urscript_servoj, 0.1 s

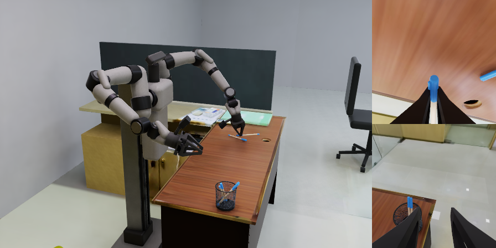R joints -108 101 -120 -100 85 -12 -22, 402 -437 299, 93 19 -32, 20 -98 0, 35. L joints -94 54 -114 -90 -33 -18 -32, 439 298 92, 24 11 -96, -42 91 0, 7. Torso joints 560. Base. Camera 741 -1628 857, -29 89 -34, 95 31 0
servoj([-1.8849, 1.7652, -2.0984, -1.7391, 1.4835, -0.2151, -0.3794]) # right
rq_move(156) # right
servoj([-1.6389, 0.9474, -1.9966, -1.5787, -0.5789, -0.3217, -0.5661]) # left
rq_move(235) # left
set_torso([0.560])
set_base([0.000, 0.000, 0.0000])

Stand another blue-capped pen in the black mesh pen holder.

servoj([-1.7116, 0.9476, -1.9771, -1.6522, -0.5216, -0.3270, -0.6306]) # left
rq_move(255) # left
set_base([0.000, 0.000, -0.0004])
